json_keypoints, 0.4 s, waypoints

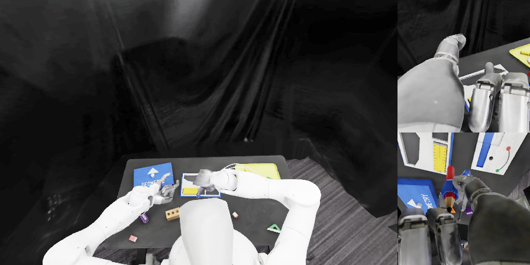R 435 3 231, 25 1 -97, -58 -80 -16, 19, tips -43 -83 196, -42 -109 196, -22 -77 99, -3 -78 93, 16 -85 82. L 470 159 282, 77 -62 14, -36 -61 -71, 51, tips -55 62 200, -54 123 199, -28 75 100, -8 77 94, 9 86 86. Camera -46 25 1231, 66 -2 -75, -7 -100 -3
{"right": {"points": [404.8, 2.2, 347.6, 446.0, 18.8, 234.4, 423.1, -12.5, 228.2], "thumb": [-42.8, -82.6, 196.4], "index": [-41.7, -108.7, 196.3], "middle": [-22.3, -77.0, 98.6], "ring": [-2.7, -78.2, 93.2], "little": [15.9, -85.1, 82.5]}, "left": {"points": [377.2, 233.6, 265.1, 456.8, 137.4, 256.5, 482.7, 180.8, 306.8], "thumb": [-54.6, 62.2, 199.8], "index": [-53.8, 123.3, 198.7], "middle": [-27.5, 74.8, 99.9], "ring": [-7.8, 76.7, 94.0], "little": [9.4, 86.0, 86.1]}}

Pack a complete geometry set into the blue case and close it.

{"right": {"points": [407.7, 7.4, 348.8, 439.9, 10.5, 232.8, 427.1, -4.7, 230.5], "thumb": [-42.9, -82.5, 196.4]}, "left": {"points": [317.2, 164.1, 249.7, 387.2, 62.0, 228.8, 433.0, 115.6, 250.5], "thumb": [-54.5, 62.4, 199.8], "index": [-53.7, 123.0, 198.7], "ring": [-7.7, 76.6, 94.1]}}
